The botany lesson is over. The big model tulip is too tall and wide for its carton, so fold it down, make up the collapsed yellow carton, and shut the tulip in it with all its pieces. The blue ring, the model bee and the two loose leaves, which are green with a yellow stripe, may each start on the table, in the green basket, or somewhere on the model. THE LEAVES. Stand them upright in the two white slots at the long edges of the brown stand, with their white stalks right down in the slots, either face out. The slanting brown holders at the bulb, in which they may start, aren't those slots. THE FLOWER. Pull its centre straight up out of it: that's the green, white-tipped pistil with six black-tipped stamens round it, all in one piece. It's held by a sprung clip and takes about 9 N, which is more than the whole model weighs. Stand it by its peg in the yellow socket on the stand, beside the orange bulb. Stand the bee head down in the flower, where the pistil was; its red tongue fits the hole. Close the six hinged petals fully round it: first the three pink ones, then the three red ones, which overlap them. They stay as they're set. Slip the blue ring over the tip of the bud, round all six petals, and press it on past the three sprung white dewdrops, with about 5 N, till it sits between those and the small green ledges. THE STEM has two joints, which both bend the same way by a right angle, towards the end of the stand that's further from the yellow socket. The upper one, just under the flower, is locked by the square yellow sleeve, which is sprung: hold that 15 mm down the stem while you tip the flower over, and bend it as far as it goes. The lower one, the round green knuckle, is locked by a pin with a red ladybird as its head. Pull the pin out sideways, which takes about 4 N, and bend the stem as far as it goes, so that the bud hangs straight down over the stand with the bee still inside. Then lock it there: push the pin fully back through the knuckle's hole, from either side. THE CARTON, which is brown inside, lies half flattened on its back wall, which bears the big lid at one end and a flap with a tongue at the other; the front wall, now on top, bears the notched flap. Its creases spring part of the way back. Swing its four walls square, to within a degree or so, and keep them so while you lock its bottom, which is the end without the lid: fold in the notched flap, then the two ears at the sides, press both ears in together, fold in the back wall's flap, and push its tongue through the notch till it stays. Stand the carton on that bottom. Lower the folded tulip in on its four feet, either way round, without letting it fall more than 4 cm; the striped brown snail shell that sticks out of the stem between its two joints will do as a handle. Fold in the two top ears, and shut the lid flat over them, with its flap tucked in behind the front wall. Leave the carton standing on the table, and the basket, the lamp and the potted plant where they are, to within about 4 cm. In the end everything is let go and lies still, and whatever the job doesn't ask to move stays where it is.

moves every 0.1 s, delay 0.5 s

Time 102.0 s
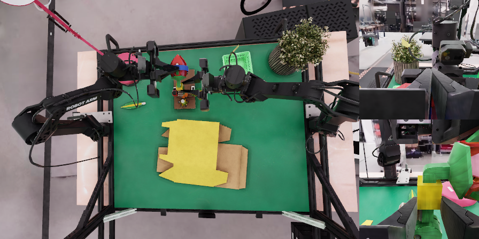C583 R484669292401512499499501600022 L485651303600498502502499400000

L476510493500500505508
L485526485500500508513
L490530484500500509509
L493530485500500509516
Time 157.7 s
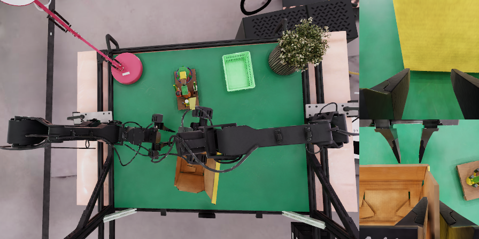C583 R493667250458591506513500599002 L471695248583555492491500400040

R501504499 L497480529501497504500
R501504499 L500480531501496504500
R501503500 L501480530500497504500
R501504500 L506481530500497504500
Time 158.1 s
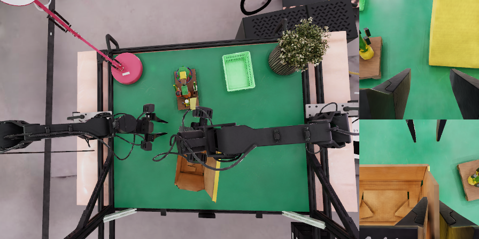C583 R493670250457590506513500599002 L466687259580560496496499400035

R501504499 L510483529500497504500
R501504499 L512482529501497503500
R501503500 L514483529501497503500
R501502500 L515484528501497503500
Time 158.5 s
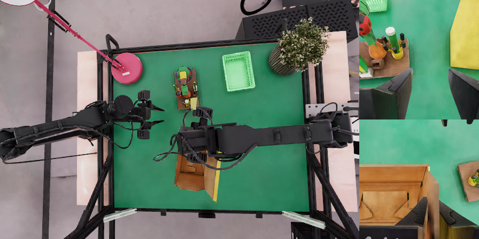C583 R493670250457590506513500599002 L466681269577564500500499400035

R500502500 L515485526500497503500
R500502500 L509491516
L508493513500499502500
L508493513
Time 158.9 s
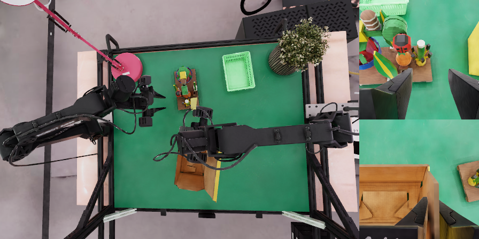C583 R493670250457590506513500599002 L471673282573568503505500400035

L508491514501499502500
R501502500 L506494511
L505496508
L504496507500499501500
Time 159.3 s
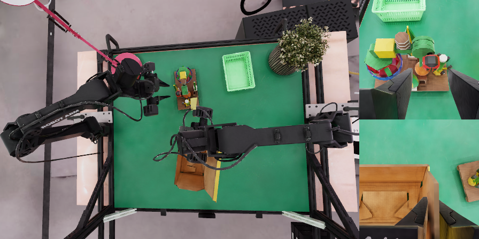C583 R493670250457590506513500599002 L474670289571570505507499400035

L503496506
L503497505
L503497504
L503497503
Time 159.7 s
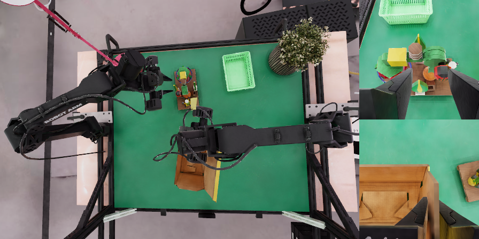C583 R493670250457590506513500599002 L477668293569572506508500400035

L502497503
L502498504500499501500
L501499502
hold
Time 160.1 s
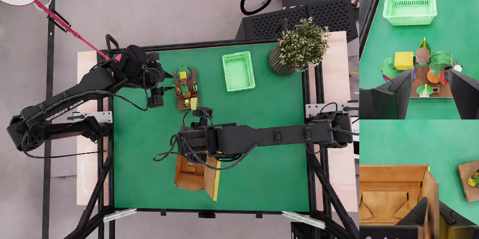C583 R493670250457590506513500599002 L478667295569572507509500400035

hold
hold
R500501500500500500522 L510508502500500499495
R501502500500499500522 L519516503500500499495
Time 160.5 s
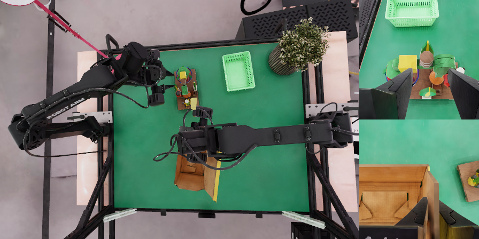C583 R493670250457590506513500599002 L478666297568573507510500400035

R501501500500499500517 L521520502
R499496500 L518518502
R497483500500500503500 L511512501
R496472501500500505500 L505506500
R496466501501500506500 L502502500499499500469
